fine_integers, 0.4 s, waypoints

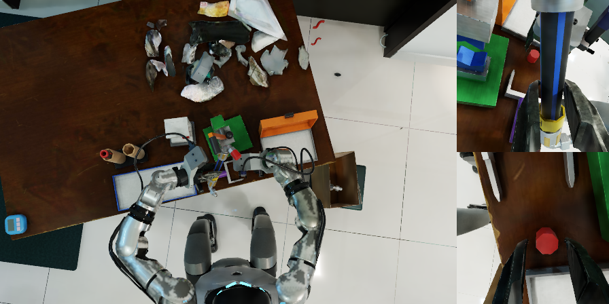R 335 -87 28, -1 36 -93, 100 1 -1, 32. L 319 33 137, 18 -87 -45, -84 -37 39, 18. Camera 261 5 1189, 10 -1 -99, -5 -100 0
33480,-8653,2846,-20102,-20272,-3648,3237,31867,3347,13699,19208,-9475,8026,1765

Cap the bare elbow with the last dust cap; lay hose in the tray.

33327,-8470,1504,-20195,-20367,-3622,3214,31860,3320,13712,19196,-9482,8026,0
